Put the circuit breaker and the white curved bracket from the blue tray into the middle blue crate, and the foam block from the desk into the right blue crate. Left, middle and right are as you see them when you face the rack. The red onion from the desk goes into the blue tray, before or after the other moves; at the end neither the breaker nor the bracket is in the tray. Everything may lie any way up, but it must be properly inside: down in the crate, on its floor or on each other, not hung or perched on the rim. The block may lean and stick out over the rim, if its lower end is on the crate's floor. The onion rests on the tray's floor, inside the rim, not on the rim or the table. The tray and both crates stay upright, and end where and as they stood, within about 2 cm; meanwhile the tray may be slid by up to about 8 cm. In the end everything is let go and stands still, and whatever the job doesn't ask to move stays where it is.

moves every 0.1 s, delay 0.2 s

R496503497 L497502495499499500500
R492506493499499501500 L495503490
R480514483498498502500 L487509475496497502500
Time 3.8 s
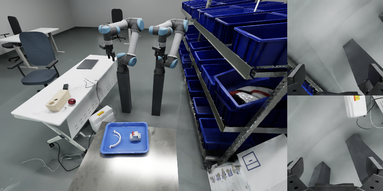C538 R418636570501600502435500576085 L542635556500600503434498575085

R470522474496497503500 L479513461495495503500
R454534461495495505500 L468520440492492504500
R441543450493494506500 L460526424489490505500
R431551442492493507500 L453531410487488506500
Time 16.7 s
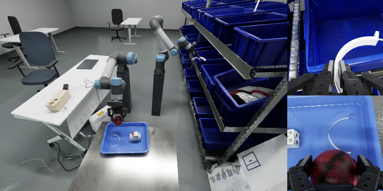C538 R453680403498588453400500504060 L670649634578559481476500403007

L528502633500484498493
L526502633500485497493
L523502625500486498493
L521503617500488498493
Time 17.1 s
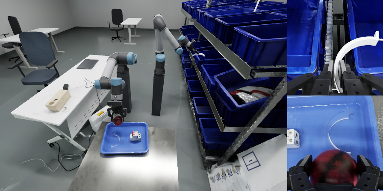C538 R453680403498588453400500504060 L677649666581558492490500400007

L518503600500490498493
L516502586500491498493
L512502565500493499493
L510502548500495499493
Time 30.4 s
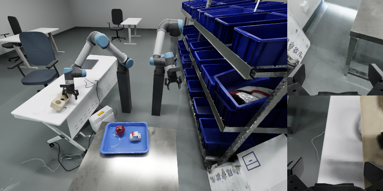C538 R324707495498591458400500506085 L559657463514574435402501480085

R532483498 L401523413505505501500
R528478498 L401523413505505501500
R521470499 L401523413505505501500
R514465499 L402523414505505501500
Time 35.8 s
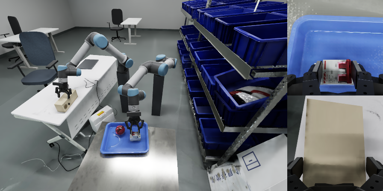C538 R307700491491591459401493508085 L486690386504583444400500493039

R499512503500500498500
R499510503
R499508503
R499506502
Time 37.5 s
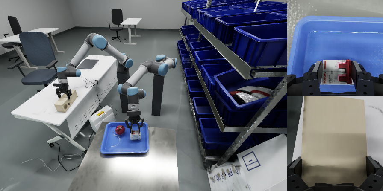C538 R306702492492591458400495508079 L486683388505584446400502493039

R503443500 L521405526496499501490
R511423500499498500490 L538422541495498501490
R520407500499495501490 L553438553495497501490
R537408501499490501490 L570454567494496500490
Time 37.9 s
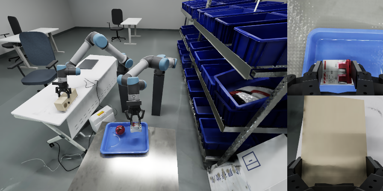C538 R307695493493591459400496508079 L489665392505583445400501493039

R553413501499486501490 L583466578493495500490
R577430502499480501490 L592473585492495500490
R597445504499476501490 L597478590492494500490
R613458506499472500490 L600480592492494500490
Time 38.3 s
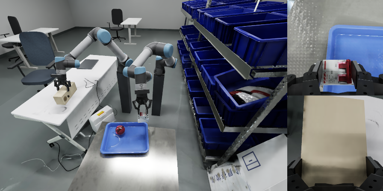C538 R316676494496591459400496500079 L505657408507581442401502489039

R624467507499469500490 L601482593492494500490
R630473508499467500490 L601482593492494499490
R633476508499466500490 L600483593492495499490
R635478509499466500490 L600483593492495499490
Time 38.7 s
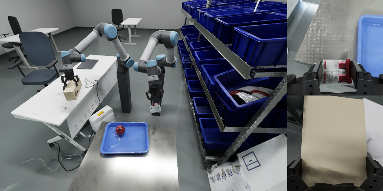C538 R342667496506591459403496477079 L528655429511578438401502485039

R636479510499466500490 L600483593492495499490
R636481511499467500490 L600484593492494500490
R636482511499467500490 L599484594492494500490
R636484512499468500490 L598485595492493500490
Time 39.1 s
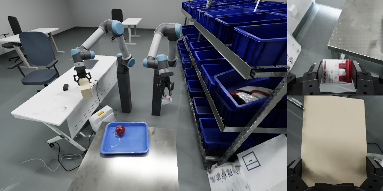C538 R378663498519591463415496448079 L555653454515574434402502480039

R636485513499468500490 L596486595492492499490
R636486513499469500490 L595486597493491499490
R636487514499469500490 L593487598493489499490
R636489515499470500490 L591488600493487499490
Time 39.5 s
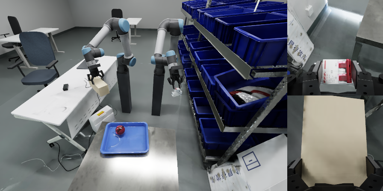C538 R410661501528591469431497428079 L579651477520570432403502474039

R636490515500471500490 L589489602493486499490
R636491516500471499490 L587489604494484498490
R636492516500472499490 L585490606494483498490
R636494517500472499490 L583491608495481498490
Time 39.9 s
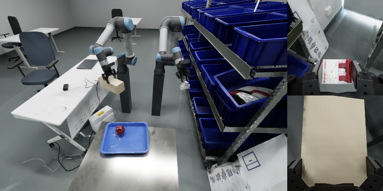C538 R438659504534591476448497415079 L598650498527568431406501465039

R636494517500472499490 L581492609495479498490
R636495516500472500490 L579493611495477498490
R635495516500473500490 L576493613496475498490
R635495516500473500490 L573494615496473498490
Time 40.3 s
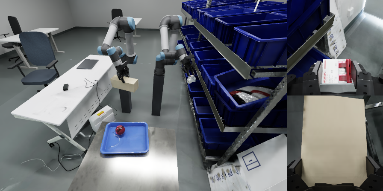C538 R469659508539591486469498405079 L618649523539565435413502450039

R635496516500473499490 L571495617496472499490
R634496516501473499490 L568496619497471499490
R633496516501474499490 L565497621497470499490
R624496516501476499490 L561497623497471498490
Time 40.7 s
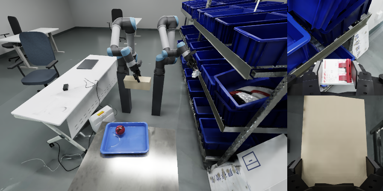C538 R501659511541591495491499400079 L636649551553563444426502432039

R615496515500477499490 L558498624497471498490
R598496513500481499490 L554498626497473498490
R584496511500483499490 L551498627498474498490
R564495509500487499490 L547498628498476498490
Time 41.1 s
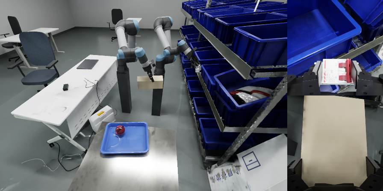C538 R529660515541591505511500401079 L651649580566562457445501417039

R548495507500491499490 L545499629498477497490
R532495505499494499490 L541500630498478497490
R521494503499496499490 L538500630498480497490
R513494502 L535499631498481497490
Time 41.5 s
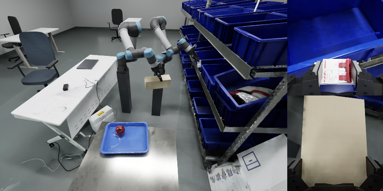C538 R543660517541591509520501402079 L662650611574561471462501407039

R509494501 L533499632499482497490
R507494501 L530499633499484497490
R506495501 L528499634499485496490
R505495500 L526499634499486496490
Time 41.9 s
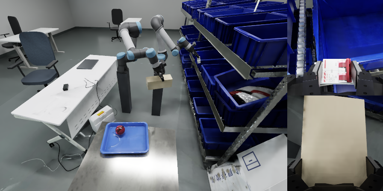C538 R545660517541591510522501402079 L671652642578560482477501403039

R503496500 L524499635499486496490
R502498500 L523499635500487496490
L522499634500487496490
L520499626500488497490
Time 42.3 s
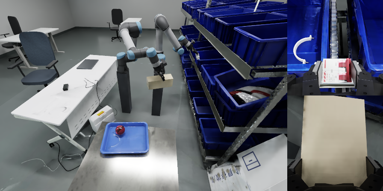C538 R546659517541591509523500403079 L677653673580559491489500401039

L518499618500489497490
L515499601500490497490
L513498587500492497490
L510497566500494498490
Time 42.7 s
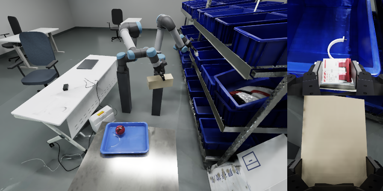C538 R547659517541591509523500403079 L682654702582558499499500400039

L507496549500495498490
L505495532500497498490
L503495519
L502494511
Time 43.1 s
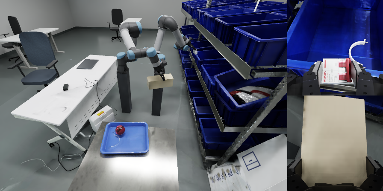C538 R547659517541591509523500403079 L684655717582557503504500400039

L502494506
L501493504
L501493503
L501494502
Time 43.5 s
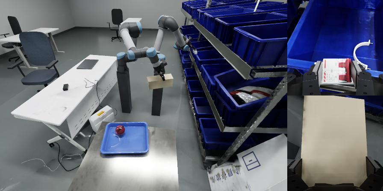C538 R547659517541591509523500403079 L685655720582557503505499400039

L501495501
L500496500
L500497500
L500498499
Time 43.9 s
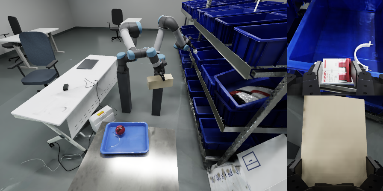C538 R546659517541591509523500403079 L685654720583556504505500400039

hold
hold
hold
hold
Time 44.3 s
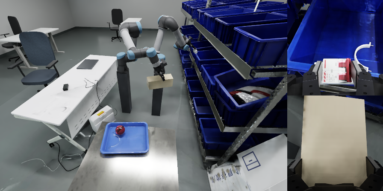C538 R546659517541591509523500403079 L685653720583556504505500400039

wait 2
L506502499
L513503499
L532505498
L549507497
L569509495500500499490
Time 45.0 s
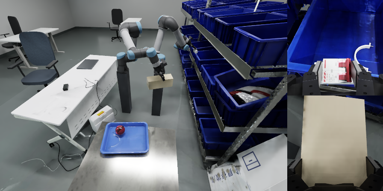C538 R546659517541591509523500403079 L687653720583555504505500400039

L584511494
L593515493
L599518493
L599526493500500503490
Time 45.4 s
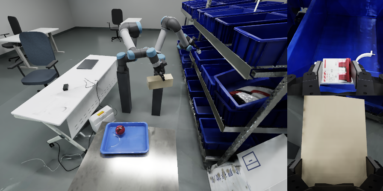C538 R546659517541591509522500403079 L703655719584555504505500400039

L599533493500500505490
L596542494500500509490
L593550494499500512490
L584554495499500514490
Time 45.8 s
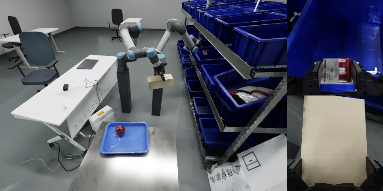C538 R546659517541591509522500403079 L730661717582557504505500400039

L577557496499500515490
L562554497499500515490
L550551497499500514490
L538548498499500513490
